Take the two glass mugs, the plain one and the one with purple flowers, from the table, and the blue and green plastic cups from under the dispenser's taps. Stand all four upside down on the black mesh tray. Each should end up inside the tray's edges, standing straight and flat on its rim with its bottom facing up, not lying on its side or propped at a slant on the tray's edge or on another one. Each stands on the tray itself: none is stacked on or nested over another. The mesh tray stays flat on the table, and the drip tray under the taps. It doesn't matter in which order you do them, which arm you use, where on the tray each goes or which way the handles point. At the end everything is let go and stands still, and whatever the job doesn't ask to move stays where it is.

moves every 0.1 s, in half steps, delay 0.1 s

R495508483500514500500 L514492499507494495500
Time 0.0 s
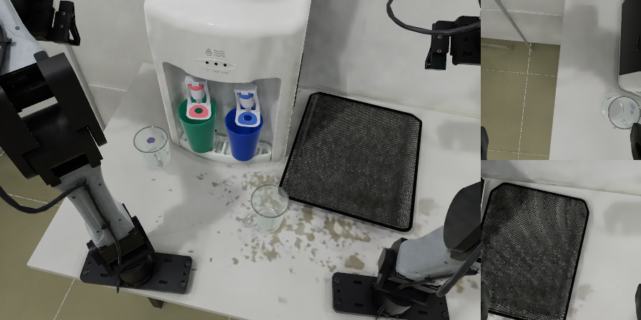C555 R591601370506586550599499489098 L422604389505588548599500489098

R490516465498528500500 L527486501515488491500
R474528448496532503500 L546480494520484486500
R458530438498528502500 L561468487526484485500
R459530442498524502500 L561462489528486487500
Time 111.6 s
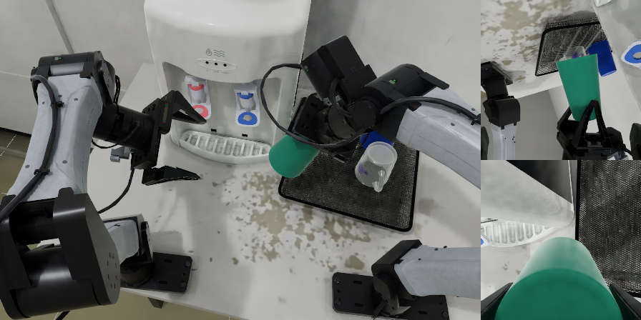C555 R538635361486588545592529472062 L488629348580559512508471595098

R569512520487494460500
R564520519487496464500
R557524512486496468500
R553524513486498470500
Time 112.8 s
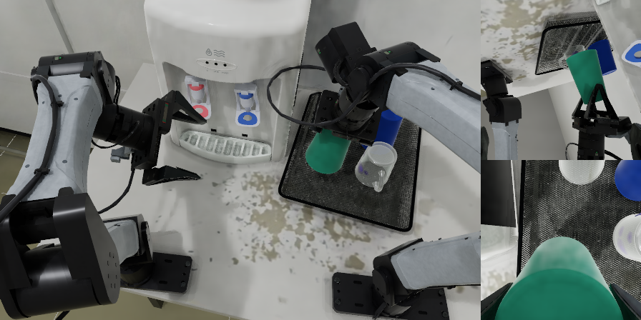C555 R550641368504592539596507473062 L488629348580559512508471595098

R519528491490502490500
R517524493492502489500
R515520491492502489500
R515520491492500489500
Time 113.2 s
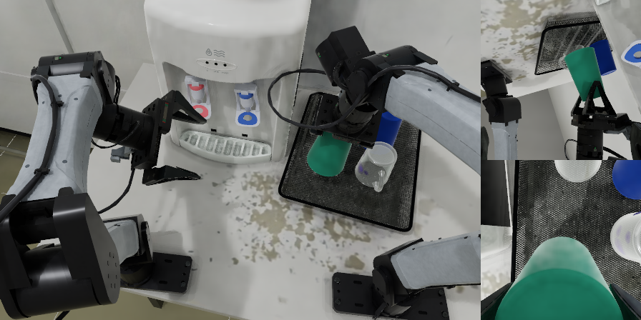C555 R551642368505592538596506472062 L488629348580559512507471595098

R514520489492500489500
R514520489492502491500
R512516490493502493500
R509510492495500495500
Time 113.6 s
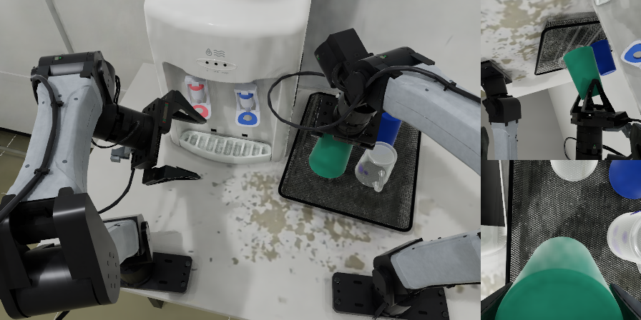C555 R552644367508593537596503472062 L488629348580559512507471595098

R507504493
R505504493
R505502495
hold
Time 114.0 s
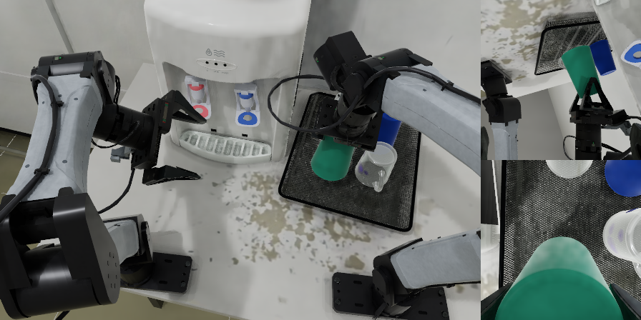C555 R552645367509593535596501472062 L488629348580559512507471595098

hold
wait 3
R497514505
R495530507503500504500
R495542507
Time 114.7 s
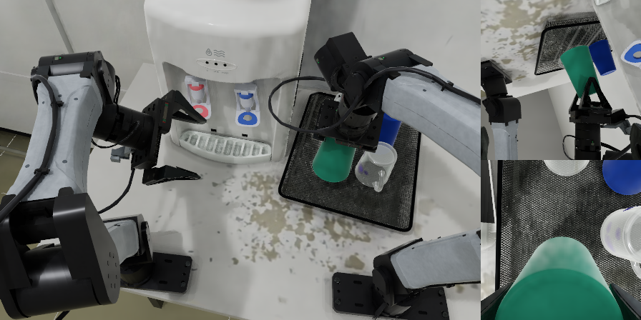C555 R553647366510593534596500472062 L488629348580559512507471595098

R494540509505500503500
R490530512505500503500
R489516516507500503500
R488516514505500503500
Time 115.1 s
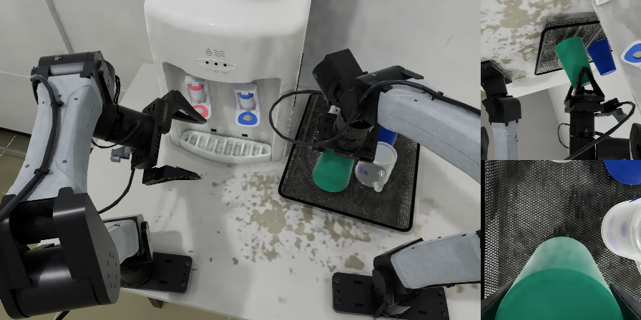C555 R554653366510594533596499472062 L488629348580559512507471595098

R490516512505500503500
R492516510
R493516507
R493516507
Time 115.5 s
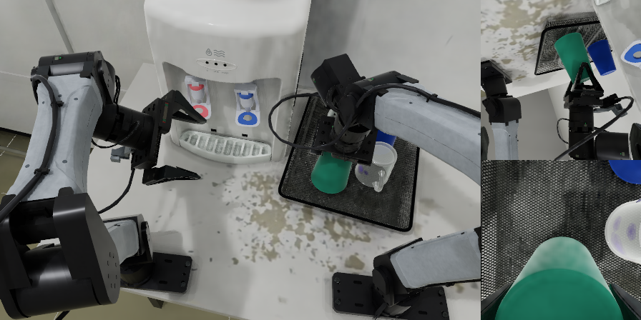C555 R553655366510594534596500472062 L488629348580559512507471595098

R493518507
R493512507
R494506509
R493506507
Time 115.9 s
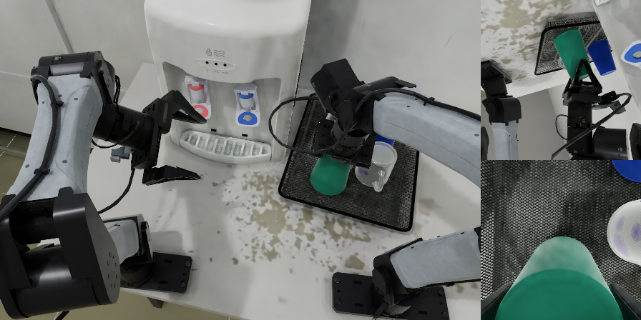C555 R553657366510593534596500472062 L488629348580559512507471595098

R493506505
R492504503
R492504503
R494504503
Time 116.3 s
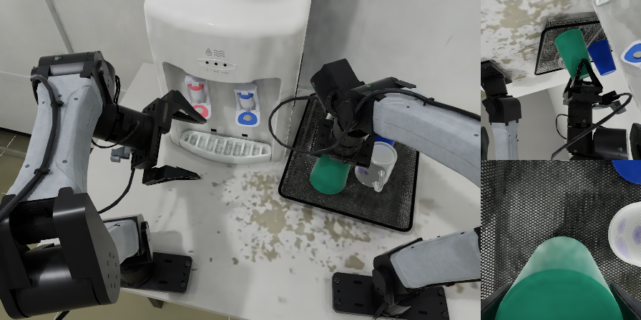C555 R553657366510593535596500472062 L488629348580559512507471595098

R496504503
R496504501
R496504501
R498504498
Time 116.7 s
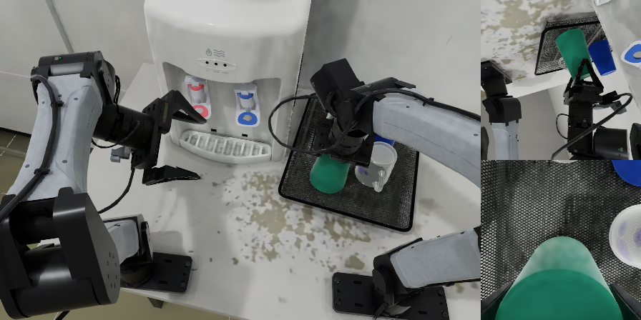C555 R553657367510593536596501472062 L488629348580559512507471595098

R498504498
R498504498
R498504498
R498504498
R498504498
R498504498
R498504498
R498504498498500500536
R498504498498500500536
R500498498500500500520
R500486502
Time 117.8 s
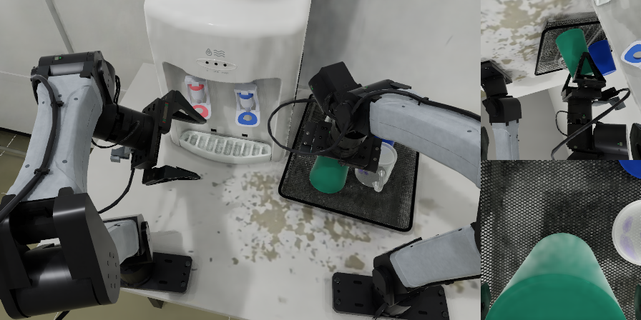C555 R553659366510594533596500472097 L488629348580559512507471595098

R500486502
R500486502
R504468489500502498500
R508454474495504495500
R505418469495502495500
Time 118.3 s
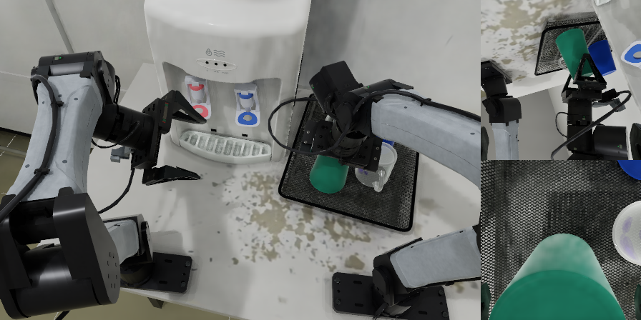C555 R553656366509594534596501471097 L488629348580559512507471595098

R504394465495502495500
R505376469497500494500
R507372470497500494500
R512394476495502493500
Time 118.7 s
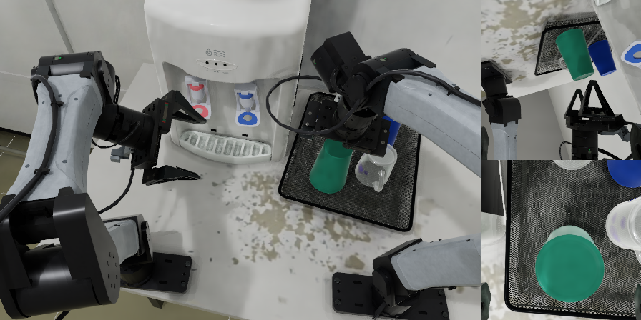C555 R550634364506593537596505472097 L488629348580559512507471595098

R513414479495502493500
R515456481492502491500
R516488485490502490500
R514508489490502490500
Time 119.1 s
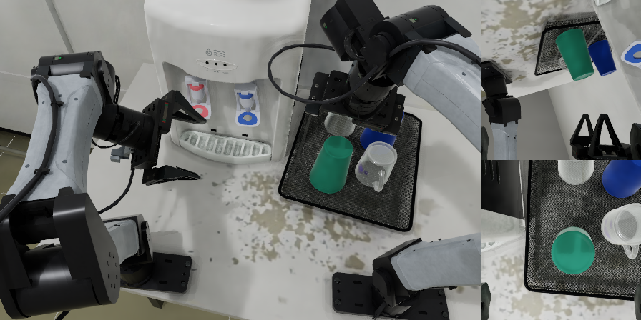C555 R550625362506593537596506472097 L488629348580559512507471595098

R511506494494502491500
R508502499497500492500
R508502501497500492500
R506502501
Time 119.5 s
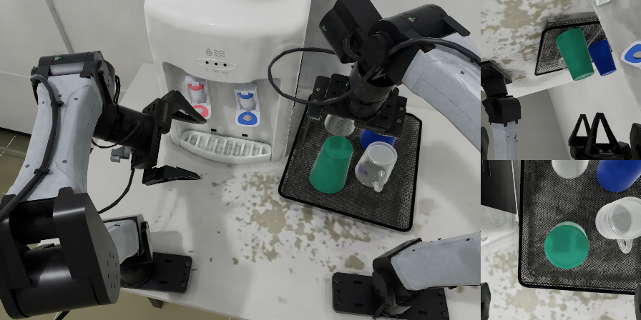C555 R551626361508593535596503472097 L488629348580559512507471595098

R505498503
R502496502
R500496502
hold
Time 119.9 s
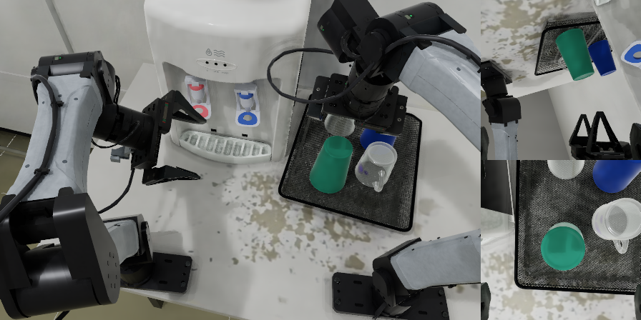C555 R552626362509593535596501471097 L488629348580559512507471595098

hold
hold
hold
hold
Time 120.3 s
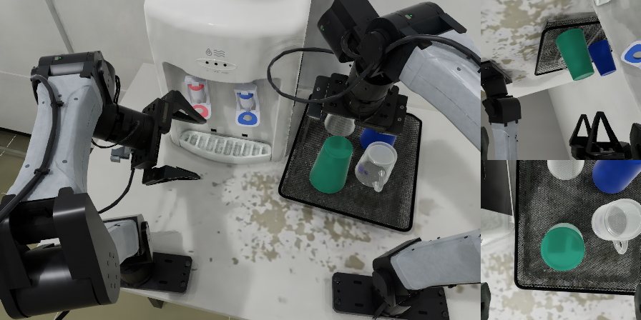C555 R552626362509593535596501471097 L488629348580559512507471595098

hold
hold
hold
hold
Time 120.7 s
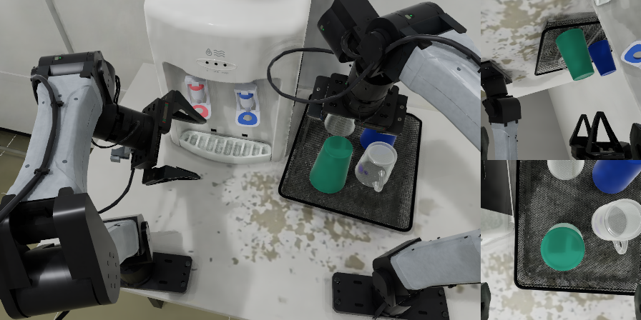C555 R552626362509593535596501471097 L488629348580559512507471595098

hold
hold
hold
hold
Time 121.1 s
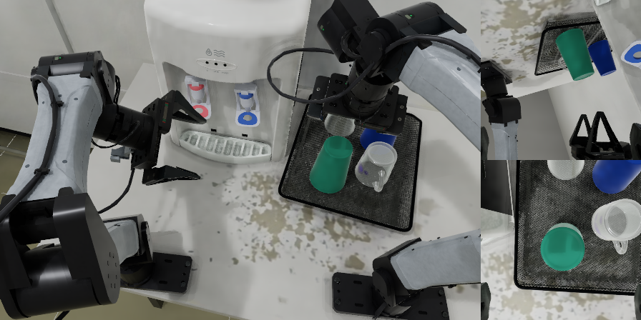C555 R552626362509593535596501471097 L488629348580559512507471595098

done
